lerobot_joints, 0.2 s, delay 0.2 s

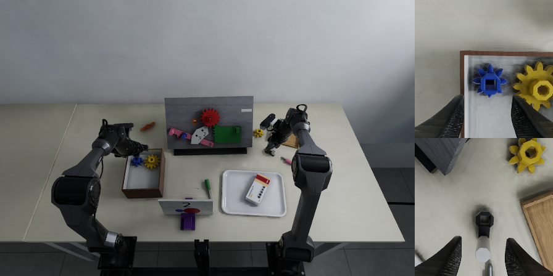R joints 4 124 -96 11 61 -58, 454 -296 84, 13 16 -98, 76 -65 0, 43. L joints -4 96 -65 1 52 -5, 348 299 135, 22 2 -98, 7 -100 -1, 47. Camera -168 -41 1030, 56 3 -83, 4 -100 -1
{"right_j1.pos": 3.5, "right_j2.pos": 123.9, "right_j3.pos": -95.7, "right_j4.pos": 11.4, "right_j5.pos": 61.0, "right_j6.pos": -57.8, "right_grip.pos": 44, "left_j1.pos": -3.9, "left_j2.pos": 96.0, "left_j3.pos": -64.7, "left_j4.pos": 0.6, "left_j5.pos": 52.2, "left_j6.pos": -5.0, "left_grip.pos": 47}

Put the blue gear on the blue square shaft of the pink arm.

{"right_j1.pos": 3.5, "right_j2.pos": 123.9, "right_j3.pos": -95.7, "right_j4.pos": 11.4, "right_j5.pos": 61.0, "right_j6.pos": -57.8, "right_grip.pos": 45, "left_j1.pos": -4.0, "left_j2.pos": 96.0, "left_j3.pos": -64.6, "left_j4.pos": -0.3, "left_j5.pos": 53.1, "left_j6.pos": -4.4, "left_grip.pos": 48}
